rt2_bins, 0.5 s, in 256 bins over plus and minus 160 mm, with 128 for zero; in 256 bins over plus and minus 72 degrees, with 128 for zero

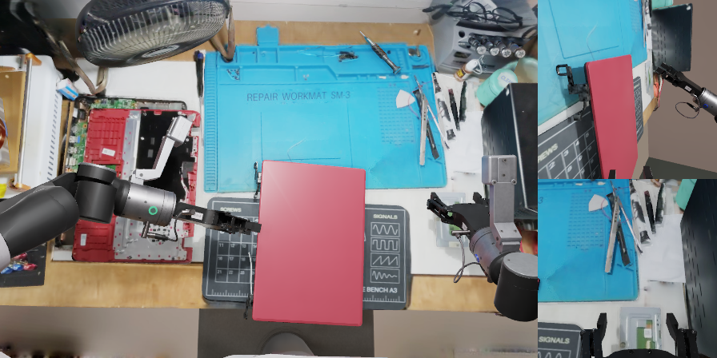R 335 -281 54, 59 4 -81, 2 -100 -4, 70. L 270 91 86, -15 -89 -43, -7 -43 90, 33. Camera 163 52 987, 21 1 -98, 2 -100 0

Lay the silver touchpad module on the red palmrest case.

0 118 124 120 125 127 126 0 129 129 138 128 128 128 131
